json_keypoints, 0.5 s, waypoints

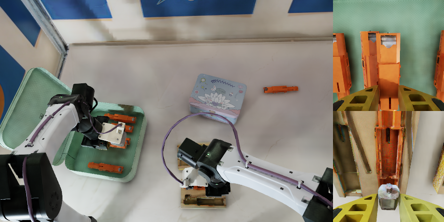R 174 -63 46, -3 -11 -99, 100 3 -3, 19. L 300 296 62, -1 -18 -98, -99 13 -1, 18. Camera 11 7 856, 45 11 -89, 5 -99 -10
{"right": {"points": [176.8, -50.7, 165.5, 154.2, -63.9, 46.8, 193.2, -62.7, 45.7]}, "left": {"points": [300.9, 318.1, 179.8, 280.8, 298.7, 61.6, 318.3, 293.6, 62.1]}}

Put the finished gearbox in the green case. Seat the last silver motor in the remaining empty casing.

{"right": {"points": [176.6, -52.5, 161.7, 157.2, -65.2, 42.8, 190.3, -64.2, 41.9]}, "left": {"points": [314.7, 317.0, 175.7, 298.2, 295.9, 58.1, 322.3, 292.6, 57.9]}}
